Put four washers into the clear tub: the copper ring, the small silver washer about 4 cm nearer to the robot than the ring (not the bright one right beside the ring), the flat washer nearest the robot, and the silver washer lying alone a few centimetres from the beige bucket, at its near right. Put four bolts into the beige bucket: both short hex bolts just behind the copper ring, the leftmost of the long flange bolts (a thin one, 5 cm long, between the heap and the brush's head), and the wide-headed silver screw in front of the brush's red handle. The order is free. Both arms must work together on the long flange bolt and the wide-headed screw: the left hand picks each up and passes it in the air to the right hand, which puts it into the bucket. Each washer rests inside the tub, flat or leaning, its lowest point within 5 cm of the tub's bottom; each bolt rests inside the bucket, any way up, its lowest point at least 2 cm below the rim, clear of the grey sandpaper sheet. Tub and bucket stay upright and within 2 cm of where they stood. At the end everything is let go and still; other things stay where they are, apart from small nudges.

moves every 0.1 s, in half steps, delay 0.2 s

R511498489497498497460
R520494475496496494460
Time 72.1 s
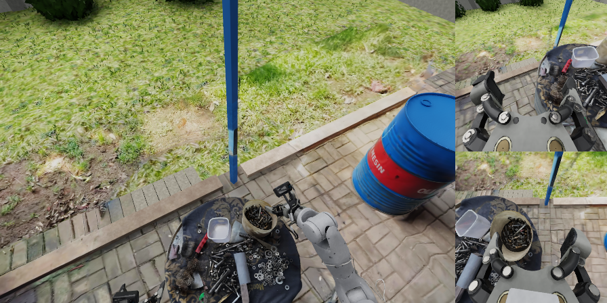C552 R551736366459561567586501552122e615750275 L424732284484529595599503516120e480759183

R540518472484488481460
R552550470471480470460e607430540
R562570482467478462460e631392555
R579586495467478451460
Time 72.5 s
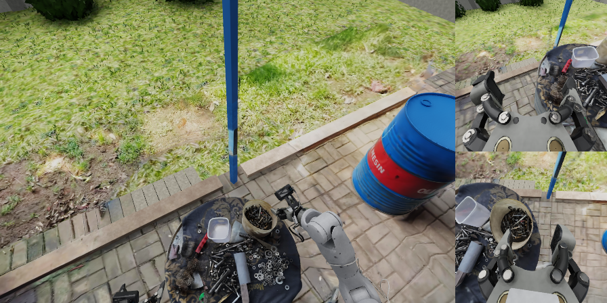C552 R555741358458574553580501561068e623744278 L424732284484529595599503516120e480759183

R571590499466478453471
R558584498467478458484
R543572499471482464494e507416543
R532558501477486470500e492432538
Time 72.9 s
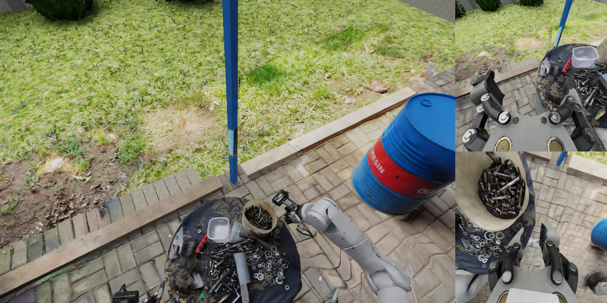C552 R565759355476594525566497575025e637726287 L424732284484529595599503516120e480759183

R516538502487490482500
R506526502495496492500
R496514499
R496506499e500488504
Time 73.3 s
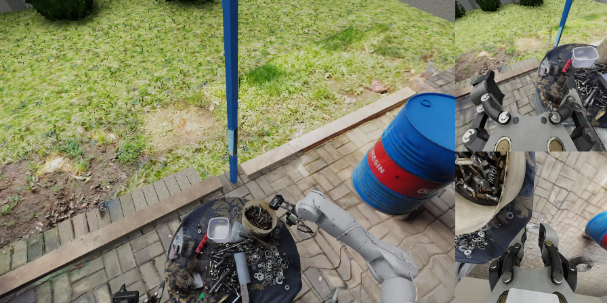C552 R569769355488598513560497580024e637716293 L424732284484529595599503516120e480759183

Re503486503
R505498504
R503496503
hold
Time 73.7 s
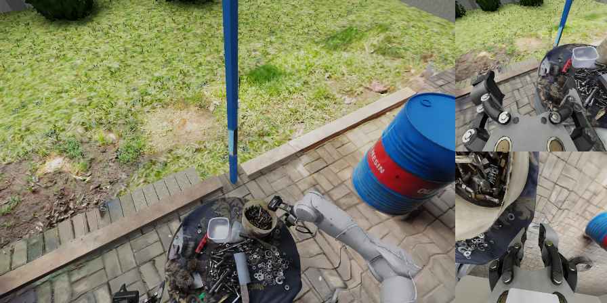C552 R569769354488599512559497580024e636715293 L424732284484529595599503516120e480759183

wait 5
R489504489503500497500
R479508477506500496500
R463514463507498494500
R455520455509496493500e490488509
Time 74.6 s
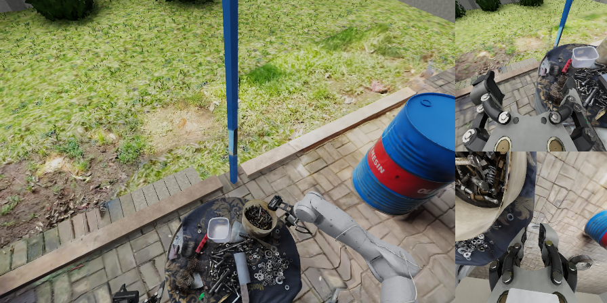C552 R568769353490598515561494579024e636715294 L424732284484529595599503516120e480759183

R454522457508496495500e489480513
R467518468509496493500
R480520486507498494500
R482528491
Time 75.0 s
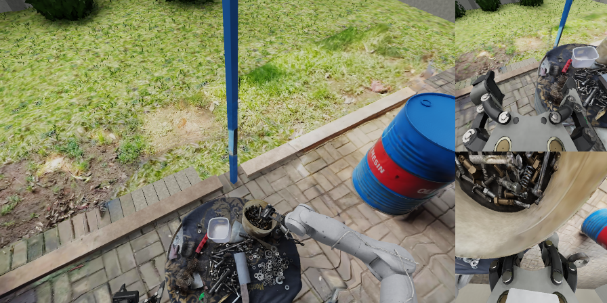C552 R561773346495598521560486579024e635714295 L424732284484529595599503516120e480759183

R490528498e493488508
R494526500e495482509
R500512506
R500504504
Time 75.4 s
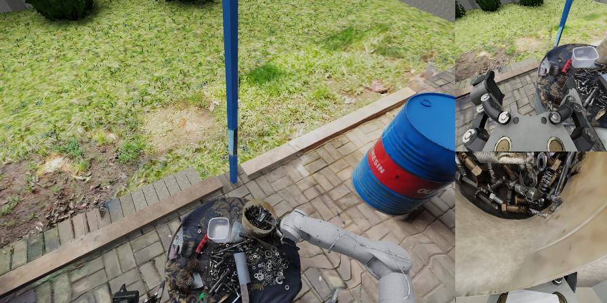C552 R558778345496598522559485579024e633713296 L424732284484529595599503516120e480759183

R497504501
R498506499
R498506499e498480506
R499506497e499476508
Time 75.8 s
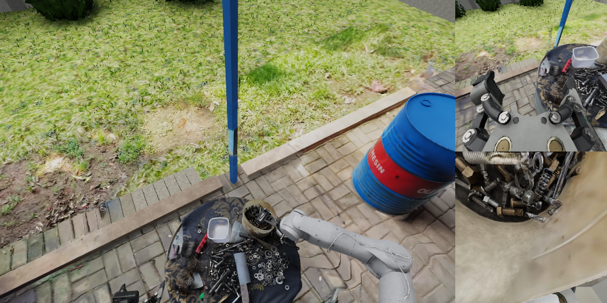C552 R558779346496597522559484579024e633711296 L424732284484529595599503516120e480759183

R504504500
R506504502
R504504500
R503504499
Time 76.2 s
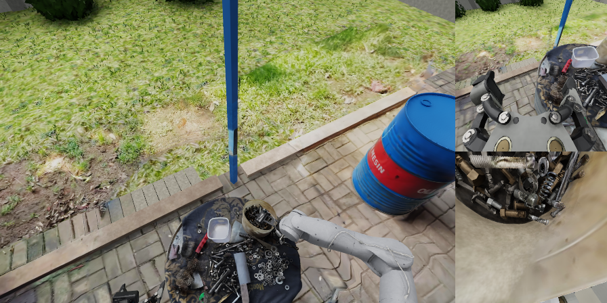C552 R558779346495597522559484579024e632709297 L424732284484529595599503516120e480759183

R503504499
R503504499
R503504499
R503504499
R503504499
R503504499
R503504499
R503504499
R503504499
R503504499501500498495
R503504499501500498495
R503504497501500498495
R501504496500500500495
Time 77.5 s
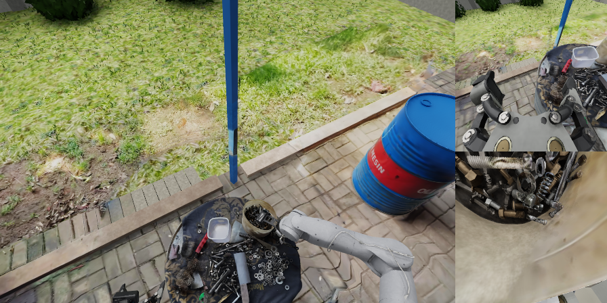C552 R558779347496597523559484579021e633709297 L424732284484529595599503516120e480759183

R501504496498500499495
R501504496498500499495
R501502498500500500495
R499502497500500500495
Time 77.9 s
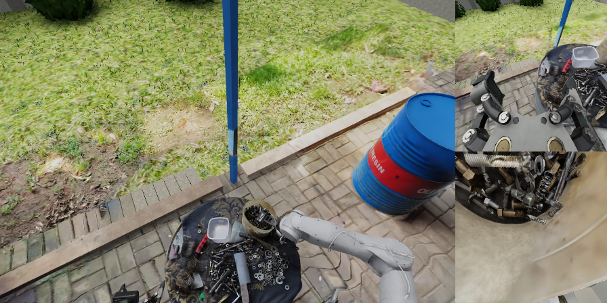C552 R558779346496597523559484579016e633709297 L424732284484529595599503516120e480759183

R501502498500500500495
R501502498500500500495
R501502498500500500508
hold
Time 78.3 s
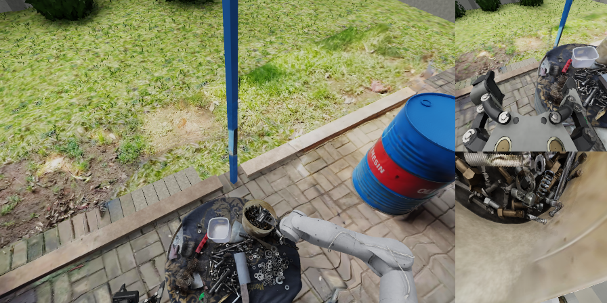C552 R558779346496597523559484579015e633709297 L424732284484529595599503516120e480759183

hold
hold
R503488497
R504474495
R506446496500498500500
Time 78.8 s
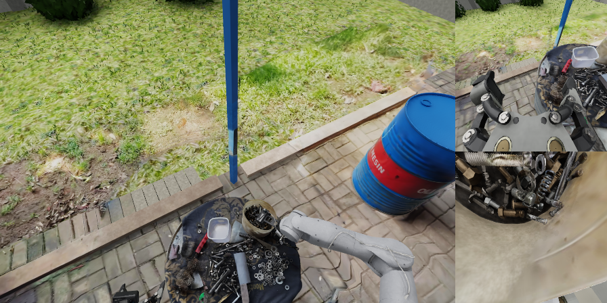C552 R558779346496597523559484579015e633708297 L424732284484529595599503516120e480759183

R503420499
R501394498502494505500e519444501
R501380492502492507500e522436499
R481390489502490505500
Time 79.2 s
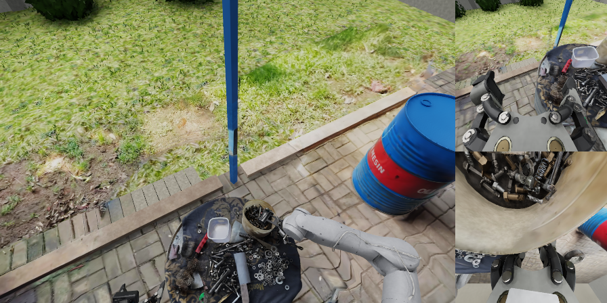C552 R560768342496598519557486581015e635704297 L424732284484529595599503516120e480759183

R454410481502490505500
R411446465500488506500
R381468458499486508500e426470532
R361484466498484506500e399470535
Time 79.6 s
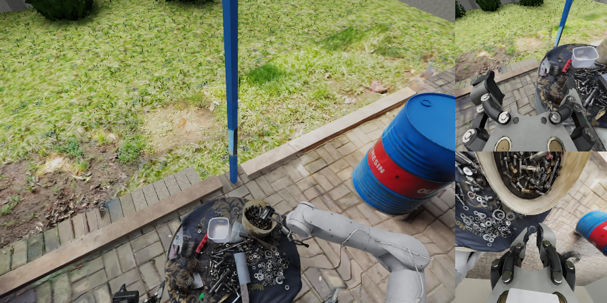C552 R554752338493598518553488584015e631696299 L424732284484529595599503516120e480759183

R354486486500484504500
R347488505500482506500
R348490518497482507500
R349492527495486507500e358478496
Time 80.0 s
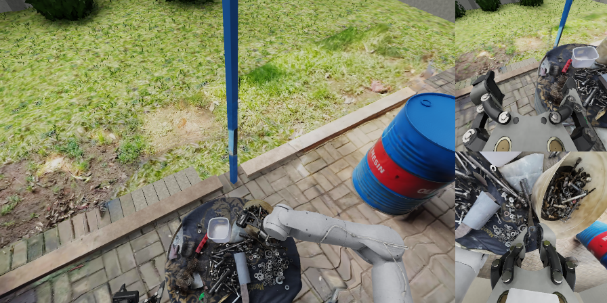C552 R524751335488598514543492590015e608692304 L424732284484529595599503516120e480759183

R347492528495486507500e347476482
R363500530500486504500
R372512523498488506500
R406546512496490505500
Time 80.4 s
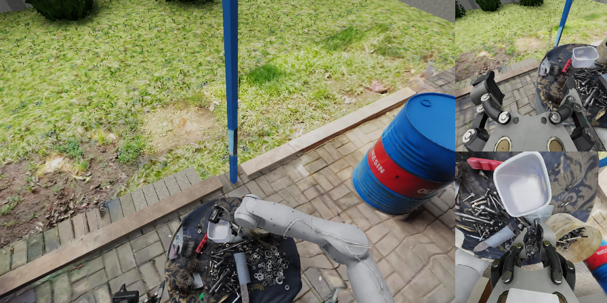C552 R500752342484598510535496594015e585692301 L424732284484529595599503516120e480759183

R431570502496492505500
R464576499
R478566496
R485542494
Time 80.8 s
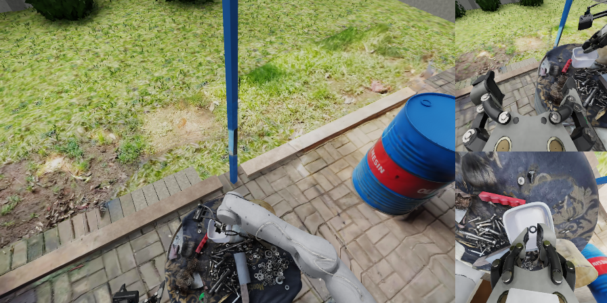C552 R487764344482598507529499596015e565696293 L424732284484529595599503516120e480759183

R488526493
R489508496
R491500497
R491496497
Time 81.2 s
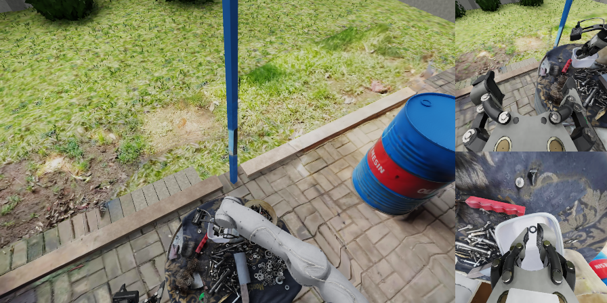C552 R486771344482598507530499595015e561700290 L424732284484529595599503516120e480759183

R491496497
R493496497
R493496497
R494496498
R496496499
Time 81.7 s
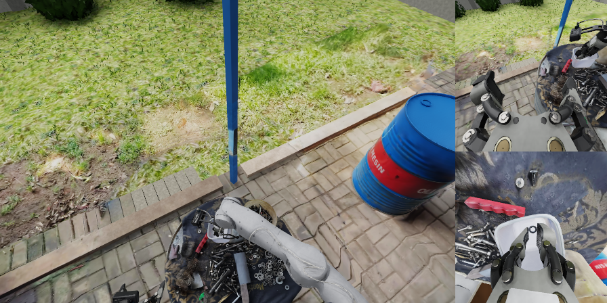C552 R485771344482598507529499596015e560700290 L424732284484529595599503516120e480759183

hold
hold
hold
hold
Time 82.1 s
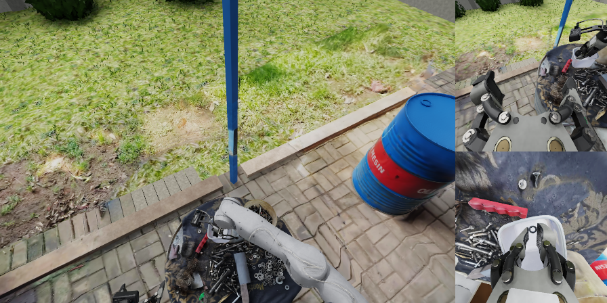C552 R485770344481598507529499596015e560700290 L424732284484529595599503516120e480759183

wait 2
R501500503500498500514
R500500500500498500508
R498500499500500500505
hold
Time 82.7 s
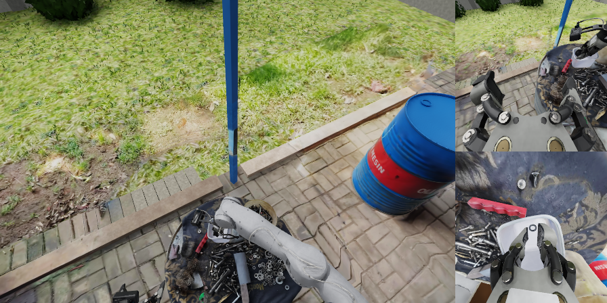C552 R485770344481598507529499596024e560700289 L424732284484529595599503516120e480759183

hold
hold
R501484498
R505468498
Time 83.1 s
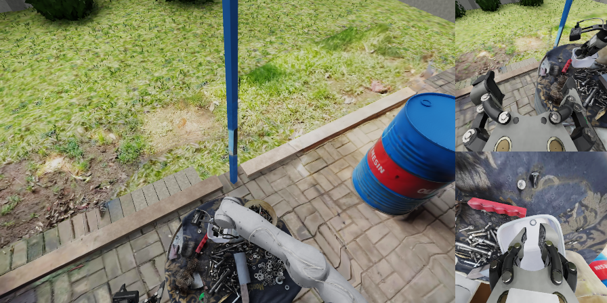C552 R485770344481598507529499596024e561699290 L424732284484529595599503516120e480759183

R511434500500494500500
R516412502500490500500
R531410490501484503500
R549424478501480503500
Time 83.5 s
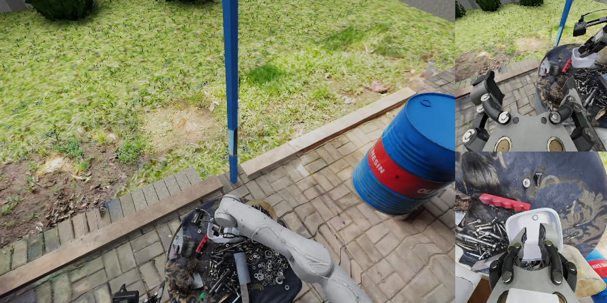C552 R486759342481598505525500597024e567695294 L424732284484529595599503516120e480759183

R584464459502478501500
R601494441502476501500
R616516430500472500500e650488532
R621522428500470500500e644486515
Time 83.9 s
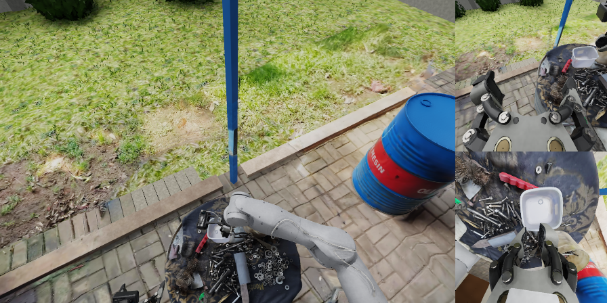C552 R498750333479598503508499600024e587690302 L424732284484529595599503516120e480759183

R627524428501470498500
R622524424500470500500
R621524421500472500500
R621526421500472500500
